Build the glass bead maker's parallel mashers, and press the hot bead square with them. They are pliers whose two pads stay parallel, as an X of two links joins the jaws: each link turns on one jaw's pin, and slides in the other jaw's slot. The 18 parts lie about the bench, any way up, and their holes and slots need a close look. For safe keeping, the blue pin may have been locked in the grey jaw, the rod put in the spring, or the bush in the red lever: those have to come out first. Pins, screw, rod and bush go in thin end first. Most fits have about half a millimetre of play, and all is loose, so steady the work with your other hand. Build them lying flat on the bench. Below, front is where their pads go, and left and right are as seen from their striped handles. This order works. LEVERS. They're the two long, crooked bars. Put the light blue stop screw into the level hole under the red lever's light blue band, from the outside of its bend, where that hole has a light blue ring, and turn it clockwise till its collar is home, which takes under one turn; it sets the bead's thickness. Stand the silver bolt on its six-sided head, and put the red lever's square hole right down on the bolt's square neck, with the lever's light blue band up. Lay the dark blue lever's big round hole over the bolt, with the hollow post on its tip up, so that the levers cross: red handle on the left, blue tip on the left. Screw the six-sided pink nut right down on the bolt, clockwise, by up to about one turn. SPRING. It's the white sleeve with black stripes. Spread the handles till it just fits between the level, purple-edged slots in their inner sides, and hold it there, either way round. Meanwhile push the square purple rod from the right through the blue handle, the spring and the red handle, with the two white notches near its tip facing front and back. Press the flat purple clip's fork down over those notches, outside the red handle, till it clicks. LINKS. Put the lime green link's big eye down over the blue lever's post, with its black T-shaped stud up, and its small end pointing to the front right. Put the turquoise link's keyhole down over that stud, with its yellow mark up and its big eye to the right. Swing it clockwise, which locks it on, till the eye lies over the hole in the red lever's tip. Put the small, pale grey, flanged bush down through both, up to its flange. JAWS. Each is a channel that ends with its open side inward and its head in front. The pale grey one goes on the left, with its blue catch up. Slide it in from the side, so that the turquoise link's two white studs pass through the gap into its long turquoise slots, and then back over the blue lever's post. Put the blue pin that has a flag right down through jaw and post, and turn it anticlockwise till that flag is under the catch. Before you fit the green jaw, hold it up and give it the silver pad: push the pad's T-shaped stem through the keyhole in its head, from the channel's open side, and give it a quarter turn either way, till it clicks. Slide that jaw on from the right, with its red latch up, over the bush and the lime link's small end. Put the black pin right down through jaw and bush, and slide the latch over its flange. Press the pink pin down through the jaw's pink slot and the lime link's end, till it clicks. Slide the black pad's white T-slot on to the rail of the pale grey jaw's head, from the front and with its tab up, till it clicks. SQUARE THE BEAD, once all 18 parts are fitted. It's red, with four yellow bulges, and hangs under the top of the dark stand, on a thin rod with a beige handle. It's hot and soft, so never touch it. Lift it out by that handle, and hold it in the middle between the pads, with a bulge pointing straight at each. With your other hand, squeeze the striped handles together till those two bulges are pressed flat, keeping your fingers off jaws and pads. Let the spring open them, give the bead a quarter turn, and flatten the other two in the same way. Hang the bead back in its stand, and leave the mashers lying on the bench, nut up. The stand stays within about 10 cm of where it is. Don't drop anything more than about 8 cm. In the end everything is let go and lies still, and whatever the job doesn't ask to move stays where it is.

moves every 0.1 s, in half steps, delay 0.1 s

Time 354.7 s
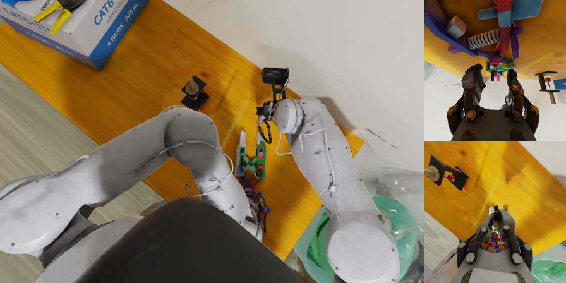C575 R539717331485589544599517501007e559627234 L529745269521586546409501541050e485638290

R472576502504510488493
R474570501505508489493
R478560500504508492493
R483548499503506493493
R487528499e491530501
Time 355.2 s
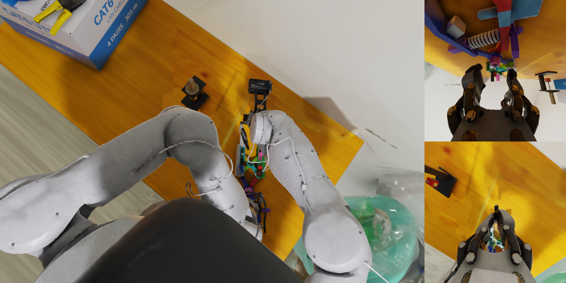C575 R534733332497587549599508492007e554637237 L529745269521586546409501541050e484639290

R487522499501502497493e494528499
R489522502502504499493
R487524502502504496493 Le495508503
R488520501 Le495508503
R490516499
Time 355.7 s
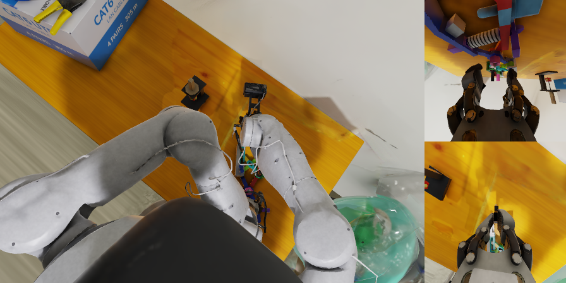C575 R532739333502587550599504489007e551642237 L529745269521586546409501541050e484639291

R494514502502502499493
R492512503
R490514499501502497493
R493514500
R493510500e498516497
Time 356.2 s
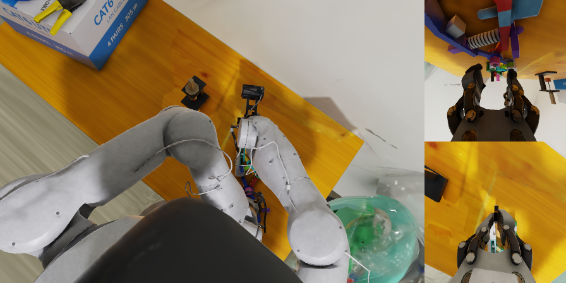C575 R531742333505586551599502487007e549645238 L529745269521586546409501541050e484640291

R496504501e502512496
R494502499
R497500499
hold
L503508505500498500489
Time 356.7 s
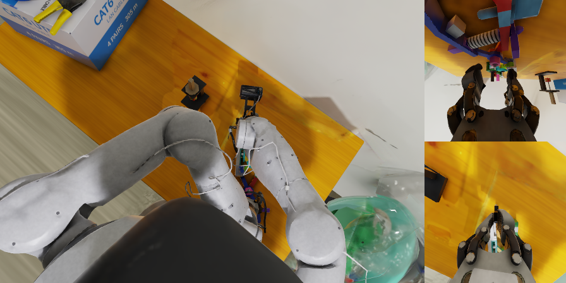C575 R531742333505586551599502487007e548647237 L529745269521586546409501541050e484640291

L507516510498496501489
L505520511499496503494
L501516509
L501514504498498501495
L501512504498500501495
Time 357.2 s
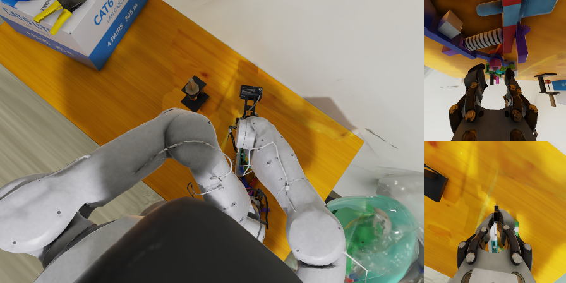C575 R531742333505586551599502487007e548647237 L530748271519587546408500538039e483642290

L502512506
L500514507e494518502
L499512506e492516503
L498506501500498500477
L500500500500500500477
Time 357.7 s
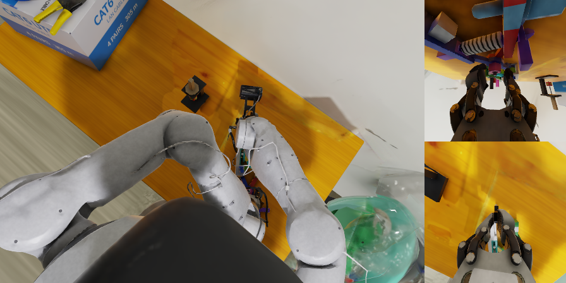C575 R531742333505586551599502487007e548647237 L531751272519587545408500539031e482644290

L500500500500500500486
L499500498500500500489
L499500498500500500489
L500500500500500500489
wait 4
R499510498
R496518498500496500493
R494520499
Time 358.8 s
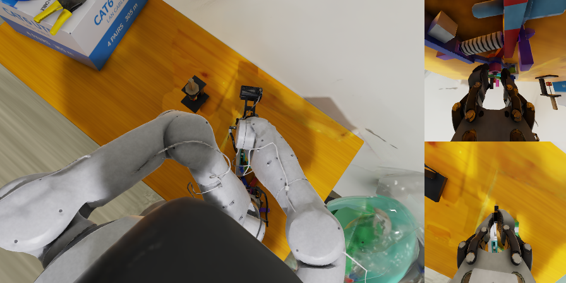C575 R531744333504586551599502487007e548647237 L531751272519587546408500538024e482644290

R494516499
R496510501
R496508498498498501493
R498510497
R497512495
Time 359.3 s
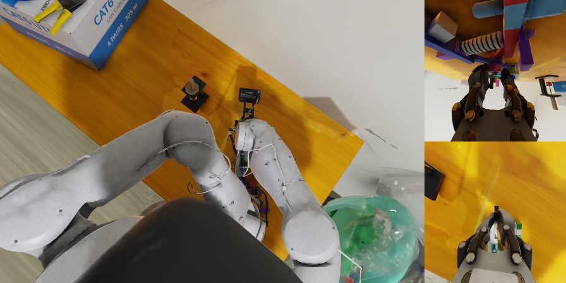C575 R530747332503586550599503489007e547650237 L531751272519587546408500538024e482644290

R497512495
R496506498e501514494
Re502510496
hold
hold
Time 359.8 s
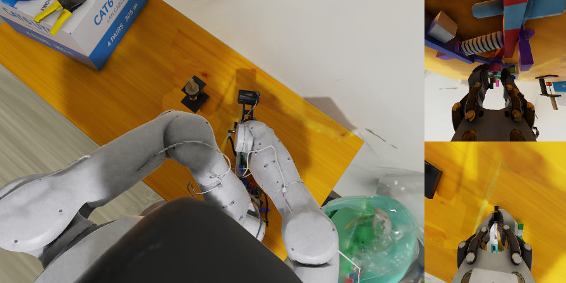C575 R529748332503586550599502489007e547652236 L531751272519587546408500538024e482644290

hold
R501500497500498500504
R501500494
R502500496
hold
R501502497
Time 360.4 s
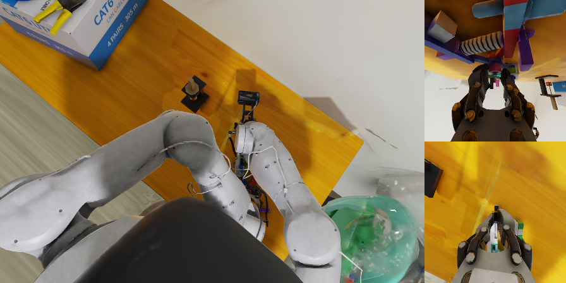C575 R529748331503586550599503490007e548651236 L531751272519587546408500538024e482644290

R501504497
R501504497
R499504496
R499504496
R500504493
R499502491e512508492
R499500491
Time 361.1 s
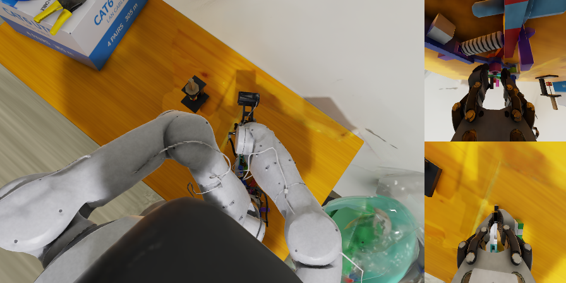C575 R530749331503586551600502490007e548652236 L531751272519587546408500538024e482644290

R497502492
R496504493
R497504495
R497504495
R497504495
R497504495
R497504495
R498504494
R498504494
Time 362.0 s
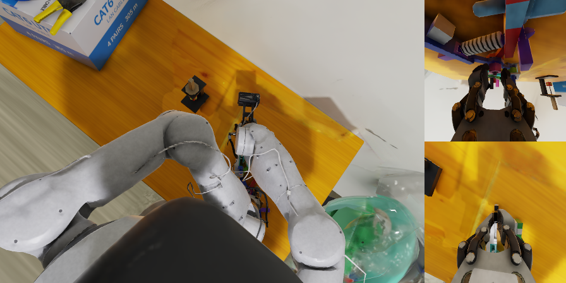C575 R530748330503586551599502490007e550652235 L531751272519587545408500539024e482644290

R499502496
hold
hold
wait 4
R501502502492502503490
R502500506485506503492
